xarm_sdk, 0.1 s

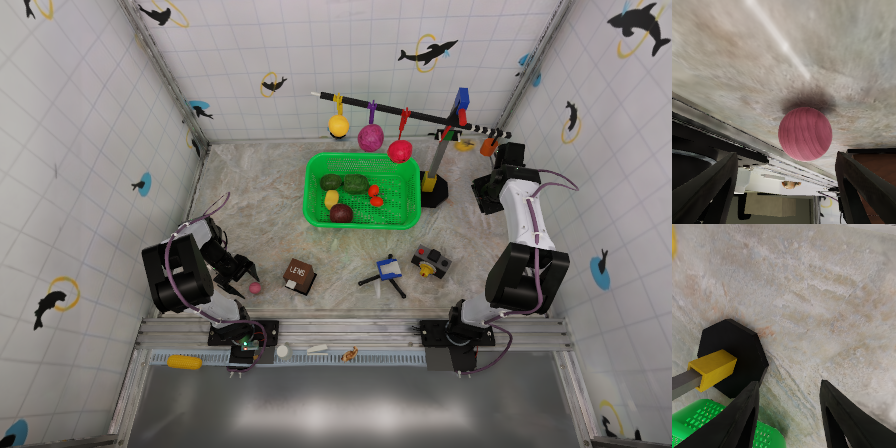R 347 -393 167, 41 -11 -91, -89 -29 -36, 37. L 126 297 42, -33 -44 -84, 83 -55 -4, 60. Camera -177 1 945, 50 4 -87, 1 -100 -4
right.set_servo_cartesian([346.6, -392.5, 167.4, -158.3, -12.4, -76.8])
right.set_gripper_position(326)
left.set_servo_cartesian([126.0, 297.3, 42.1, -177.6, 32.9, 57.7])
left.set_gripper_position(532)

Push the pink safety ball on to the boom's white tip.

right.set_servo_cartesian([346.6, -392.6, 167.5, -158.3, -12.4, -76.8])
right.set_gripper_position(319)
left.set_servo_cartesian([134.9, 293.2, 27.3, -179.7, 30.1, 56.6])
left.set_gripper_position(528)
